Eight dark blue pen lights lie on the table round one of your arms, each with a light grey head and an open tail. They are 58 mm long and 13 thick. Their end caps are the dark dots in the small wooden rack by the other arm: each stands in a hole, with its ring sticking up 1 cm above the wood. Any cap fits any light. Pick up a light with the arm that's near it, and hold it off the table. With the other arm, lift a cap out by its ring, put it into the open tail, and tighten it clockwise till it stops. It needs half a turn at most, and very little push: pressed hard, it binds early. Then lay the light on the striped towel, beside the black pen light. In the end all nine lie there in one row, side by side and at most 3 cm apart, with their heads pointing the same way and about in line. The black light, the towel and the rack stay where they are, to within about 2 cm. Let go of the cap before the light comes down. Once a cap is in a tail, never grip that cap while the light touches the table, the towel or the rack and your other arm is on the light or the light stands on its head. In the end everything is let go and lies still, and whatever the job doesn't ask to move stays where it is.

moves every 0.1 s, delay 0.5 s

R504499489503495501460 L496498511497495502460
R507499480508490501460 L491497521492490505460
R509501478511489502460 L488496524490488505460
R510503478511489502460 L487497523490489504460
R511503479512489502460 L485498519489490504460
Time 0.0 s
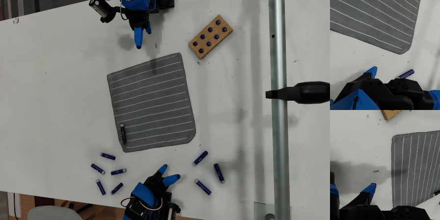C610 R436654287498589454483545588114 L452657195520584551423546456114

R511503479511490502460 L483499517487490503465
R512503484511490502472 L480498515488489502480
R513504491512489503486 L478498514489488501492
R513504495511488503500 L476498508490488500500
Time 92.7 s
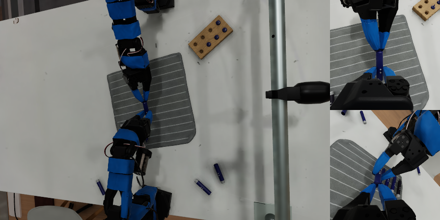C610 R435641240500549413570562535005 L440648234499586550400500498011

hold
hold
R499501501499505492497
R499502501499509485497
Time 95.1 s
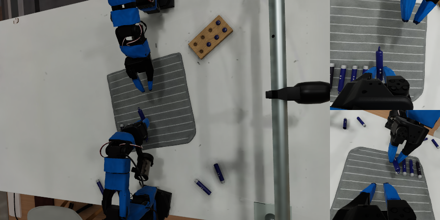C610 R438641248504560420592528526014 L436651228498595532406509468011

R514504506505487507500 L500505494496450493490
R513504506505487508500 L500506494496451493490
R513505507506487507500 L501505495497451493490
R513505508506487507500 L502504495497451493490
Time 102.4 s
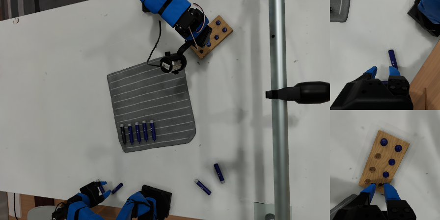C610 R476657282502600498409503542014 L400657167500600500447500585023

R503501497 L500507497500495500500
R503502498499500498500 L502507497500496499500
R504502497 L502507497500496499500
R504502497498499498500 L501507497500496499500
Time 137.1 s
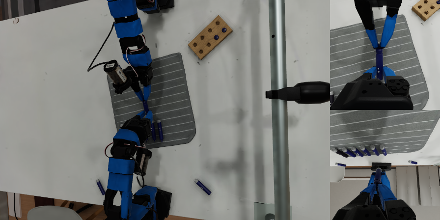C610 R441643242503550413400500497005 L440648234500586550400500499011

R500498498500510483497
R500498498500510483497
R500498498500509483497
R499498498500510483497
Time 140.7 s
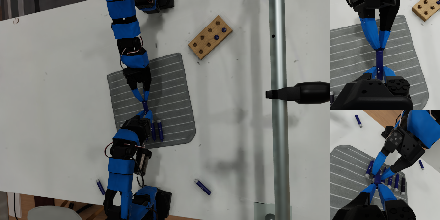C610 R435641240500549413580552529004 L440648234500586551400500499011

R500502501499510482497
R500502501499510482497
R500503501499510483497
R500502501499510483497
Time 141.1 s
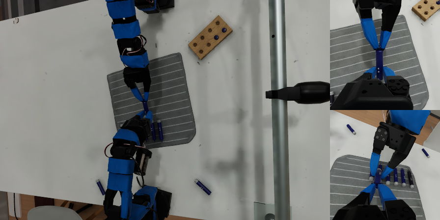C610 R434642240499550413594530517004 L440648234500586551400500499011

R500500500500500500497
R500500500500500500497
R500501500500503495497
R500500500500502497497
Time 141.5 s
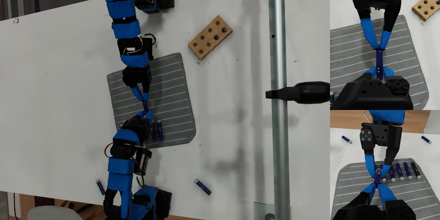C610 R434642241499550413600505502004 L440648234500586551400500499011

hold
hold
R500501501500505492497
R500502501499509485497
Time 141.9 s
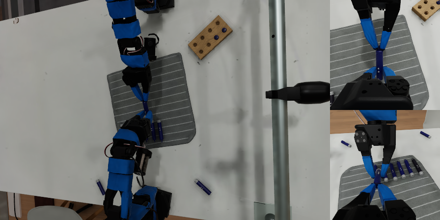C610 R434643241499550413600498498004 L440648234500586551400500498011

R500502501499509484497
R501502501499509484497
R501502501499509483497
R501502501499510483497
R501502501499509483497
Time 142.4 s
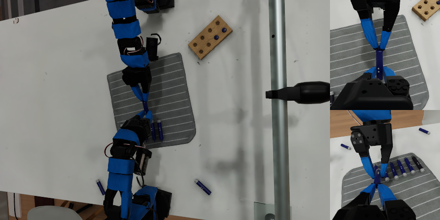C610 R434643241499550413599489493004 L440648234500586551400500498011

R502502501499509483497
R501500502500505490514
R501499502500501497511
R501498508503498504507 L501507489494496498490
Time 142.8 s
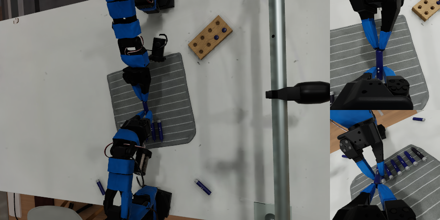C610 R434644242499550413592466480004 L440648234500586551400500498011

R501496515506495508500 L500513479488491495490
R501494516506494509500 L501515479485490495490
R500495516505495507500 L504514484484491495490
R500497510504485523500 L503510488485490496490
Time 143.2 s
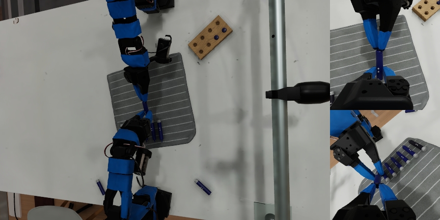C610 R434644242499550413582450471010 L440648234499586551400500498011

R501501504503474540500 L502508489486490496490
R501503502503472543500 L502508489486490497490
R501502502503472543500 L502508489485489497490
R510501502504478528500 L502508489485489498490
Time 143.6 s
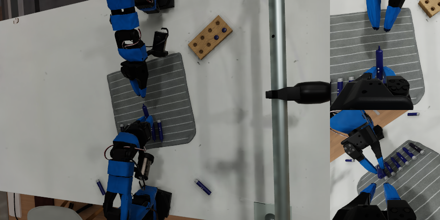C610 R434640246499551414587459475014 L440650230499590543401506487011

R519501502505484513500 L501508488486489498490
R521501503505484510500 L501506491490471496490
R520502505506485509500 L501505495495454494490
R519505506507485509500 L502505496496452494490
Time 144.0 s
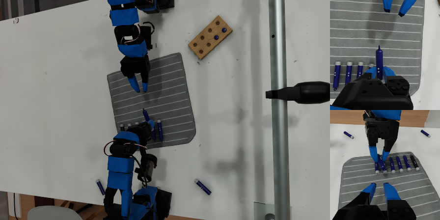C610 R434641247499554416600506503014 L440651227500596530404509472011

R519508506508484510500 L501505495496452494490
R518507507508485510500 L501505494496451494490
R518505507507485509500 L501504494496451494490
R517506508507485509500 L501503495497452494490
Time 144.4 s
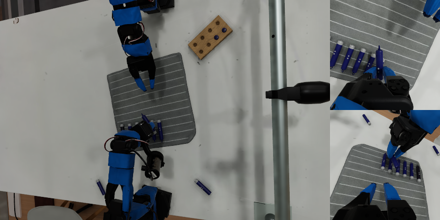C610 R439642249506560420587536533014 L440652225500599516424510436011

R517506508507484510500 L501504495497452494490
R516507509507484510500 L501504495497451494490
R516506510506484509500 L501504495496451493490
R515506511506484509500 L501504496497451494490
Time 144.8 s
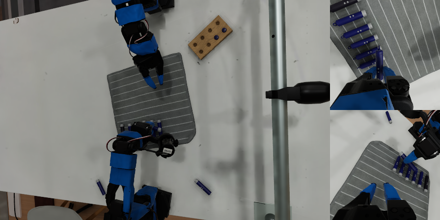C610 R446643251513566426572545553014 L440653224500599514491514401011

R515506511506483509500 L501504496497451494490
R514506511506484509500 L501505496496451493490
R514506511506484509500 L502505496496450493490
R514506511506483509500 L502512492493466496490
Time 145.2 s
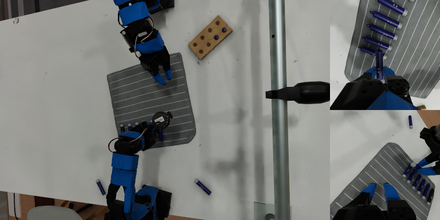C610 R452644253518573434553549569014 L440653224501599515564511424011

R513506512506483509500 L503519489491483499490
R512506511505485508500 L505525488489489500490
R510505510504487507500 L506525491489493501490
R508505509504489506500 L505522493490495501490
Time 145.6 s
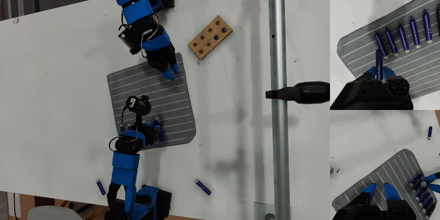C610 R458646257522579443529551581014 L440653224501599516600501491011

R505503506503494503500 L503513494493498501490
R506504507504492505500 L502509495496500500490
R508504509504488506500 L502511494496501501490
R508504509503489505500 L502512493495501501490
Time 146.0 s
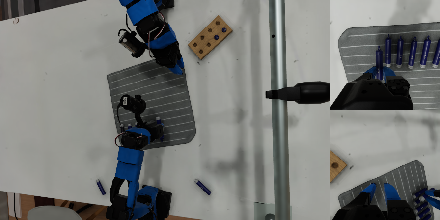C610 R462647261523584451505549587014 L442659222501600508598498520011

R504504506503494504500 L501509493496501501490
R504504506503494504500 L500509493496500501490
R505504507503491505500 L501509493496500501490
R506504508503490505500 L501510494496501501490
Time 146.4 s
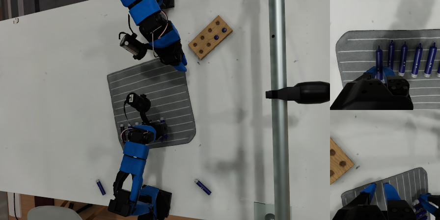C610 R465648263524587456492547588014 L443663222500600504597499523011

R506504508504491505500 L501510493495501501490
R504503506503494503500 L500508493496500501490
R502502504502497502500 L500505494497500501490
R500503504 L500505493496501501490
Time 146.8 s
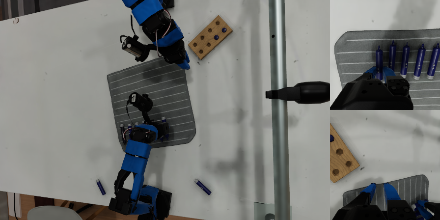C610 R467649265524589460481545588014 L443665222500600504597499523011

R501502503 L500505494496500501490
R501502503 L500505493496500501490
R500502503 L500503495497500500490
R500502503 L500502497
